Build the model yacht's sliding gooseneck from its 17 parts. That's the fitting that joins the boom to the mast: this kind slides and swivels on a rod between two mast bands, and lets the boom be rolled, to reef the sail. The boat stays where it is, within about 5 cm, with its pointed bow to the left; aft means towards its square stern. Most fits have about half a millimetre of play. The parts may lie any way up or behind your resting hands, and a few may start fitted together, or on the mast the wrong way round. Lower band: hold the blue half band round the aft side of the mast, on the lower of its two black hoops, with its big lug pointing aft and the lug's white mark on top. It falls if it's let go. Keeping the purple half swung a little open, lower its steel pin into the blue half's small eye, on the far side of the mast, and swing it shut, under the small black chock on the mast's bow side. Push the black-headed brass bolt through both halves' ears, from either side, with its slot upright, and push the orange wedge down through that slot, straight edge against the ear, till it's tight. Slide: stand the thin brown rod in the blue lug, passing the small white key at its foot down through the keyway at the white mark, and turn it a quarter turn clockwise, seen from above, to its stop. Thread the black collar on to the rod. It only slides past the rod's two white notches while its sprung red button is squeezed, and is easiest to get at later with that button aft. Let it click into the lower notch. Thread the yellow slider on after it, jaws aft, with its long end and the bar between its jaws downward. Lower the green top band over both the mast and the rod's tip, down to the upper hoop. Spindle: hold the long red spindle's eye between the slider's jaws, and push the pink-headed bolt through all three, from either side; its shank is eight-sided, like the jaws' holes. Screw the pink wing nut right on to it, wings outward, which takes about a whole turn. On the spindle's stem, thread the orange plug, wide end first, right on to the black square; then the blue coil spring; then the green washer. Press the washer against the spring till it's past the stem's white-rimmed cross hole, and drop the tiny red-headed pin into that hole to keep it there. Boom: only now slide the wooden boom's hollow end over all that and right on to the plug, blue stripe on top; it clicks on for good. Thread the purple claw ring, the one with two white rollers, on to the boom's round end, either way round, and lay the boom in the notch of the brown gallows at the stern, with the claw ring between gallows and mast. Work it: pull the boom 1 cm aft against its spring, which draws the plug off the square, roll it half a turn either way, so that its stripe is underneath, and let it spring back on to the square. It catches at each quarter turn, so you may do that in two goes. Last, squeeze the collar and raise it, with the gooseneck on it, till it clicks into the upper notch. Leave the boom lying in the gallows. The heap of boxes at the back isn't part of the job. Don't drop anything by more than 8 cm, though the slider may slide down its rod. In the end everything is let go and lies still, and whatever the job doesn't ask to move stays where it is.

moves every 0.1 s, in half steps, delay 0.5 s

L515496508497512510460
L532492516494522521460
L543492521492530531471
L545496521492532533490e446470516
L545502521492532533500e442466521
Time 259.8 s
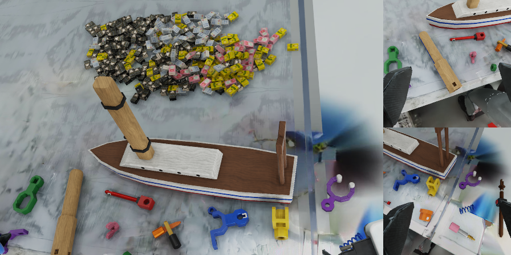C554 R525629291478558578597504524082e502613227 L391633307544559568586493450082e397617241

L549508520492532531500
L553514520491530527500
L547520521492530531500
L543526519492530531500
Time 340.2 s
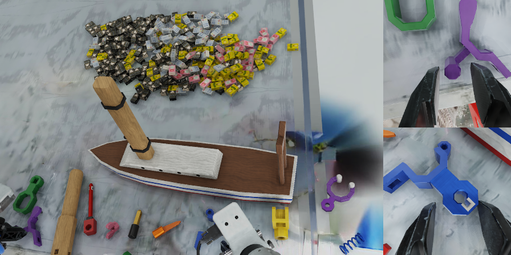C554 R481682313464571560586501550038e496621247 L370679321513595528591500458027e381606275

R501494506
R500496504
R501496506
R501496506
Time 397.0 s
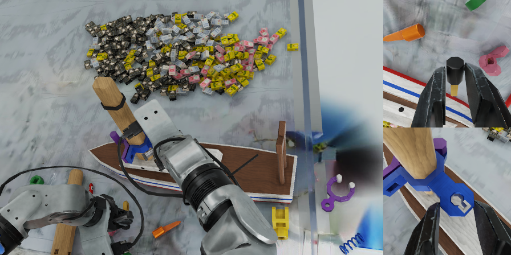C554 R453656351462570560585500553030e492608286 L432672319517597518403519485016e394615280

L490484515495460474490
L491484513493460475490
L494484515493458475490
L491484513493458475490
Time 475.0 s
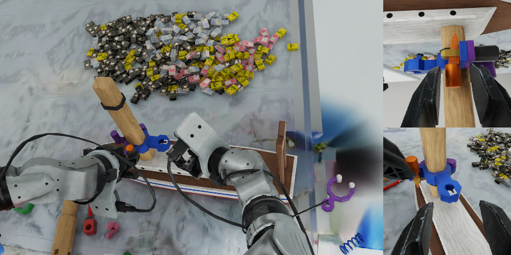C554 R460649347426533559563500578043e501611279 L440651345512575565403494525025e393598299

L504486514506498497500
L504486514505498495500
L504486514505498495500
L504486514505498495500
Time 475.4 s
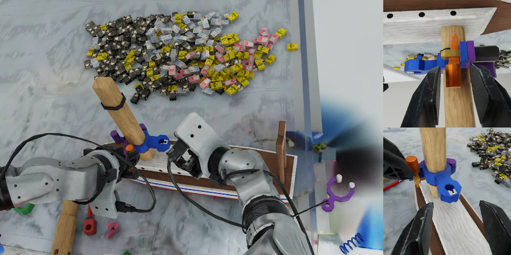C554 R460649347426533559563500578043e501611279 L440651345512575565403494525025e393598299

L504486514506498497500
L504486514506498497500
L501488512506498497500
L503488510506500497500
L503488510506500497500
R496510496505490487481 L502472496504498496500
R489520491507480475481 L500456482505498495500
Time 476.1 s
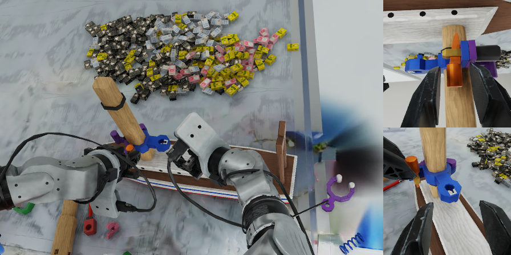C554 R460649347426533559563500578043e501611280 L440651345512575565403495525025e393598299

R488528485512472466488 L495450474501494488500
R492530481512470464500 L497454474496492482500
R498528480512470464500 L491464479491484475500
R502526480512470464500 L492472483488480469500
R510524481514470464500 L488478487486476465500
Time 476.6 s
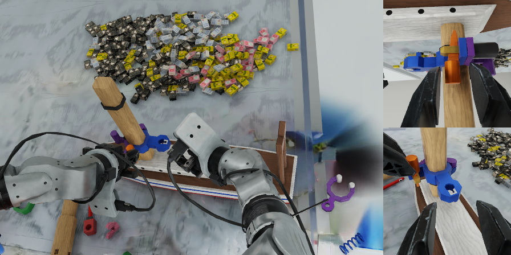C554 R460649347426535558561497580032e501611280 L439649344512574566403494524025e392598298

R516522478514468464500 L489478491486476463500
R521520477514468462500 L489480493486476463500
R525520477512470464500 L489482495486476463500
R525514477514468464500 L490484497486476465500
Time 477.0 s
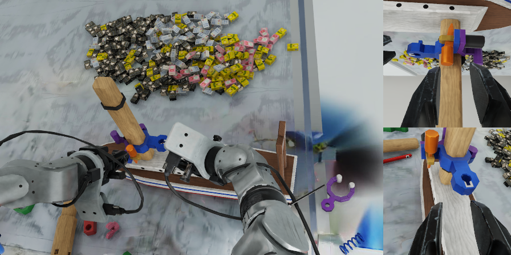C554 R458654344425546547543480588025e500609283 L437644339514576563402503518025e387595296

R527512477514468466500 L488486497484476466500
R535510474514468466500 L488488497484476466500
R537510473514470466500 L486490498484474466500
R543508473514470466500 L486490500486474465500
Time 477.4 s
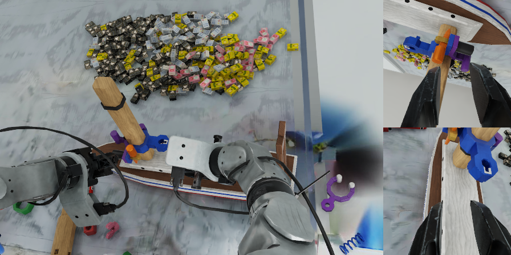C554 R462657340428558538521466592025e502607285 L433642337520579557403523502025e382593291

R547510472514470466500 L484490500486474467500
R553512470512470466500 L484488498486474467500
R557510467512470466500 L480488498484474468500
R561508467512470466500 L486490504491482479500
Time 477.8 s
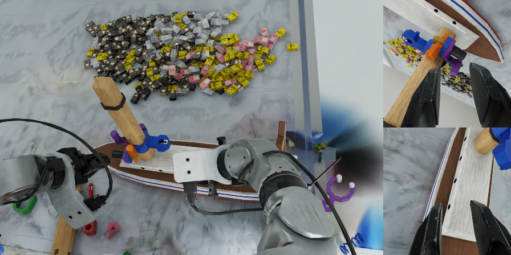C554 R468660336435570530496457590025e507605284 L431642335527581551409540485025e379591287

R563508466514470466500 L495492507499490488500
R566508466514470466500 L499494508
R570508464514470466500 L497496506
R574506463514470466500 L497496506
